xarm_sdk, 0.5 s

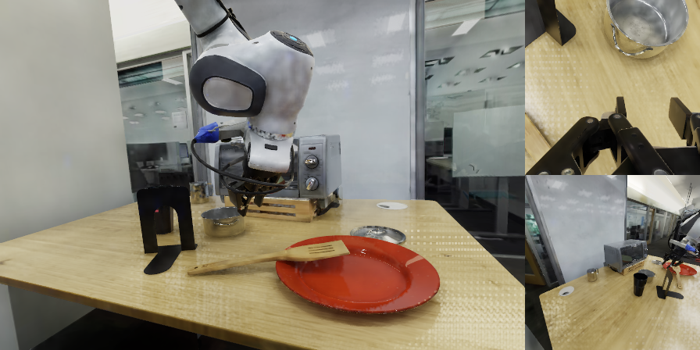R 567 -185 101, 35 48 -81, 92 -33 20, 46. Camera 79 -474 246, 88 46 -13, 45 -89 -7
arm.set_servo_cartesian([567.2, -185.1, 101.5, 165.9, -33.6, 78.3])
arm.set_gripper_position(443)

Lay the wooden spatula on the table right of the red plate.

arm.set_servo_cartesian([510.0, -220.1, 101.2, 172.1, -11.5, 98.6])
arm.set_gripper_position(444)
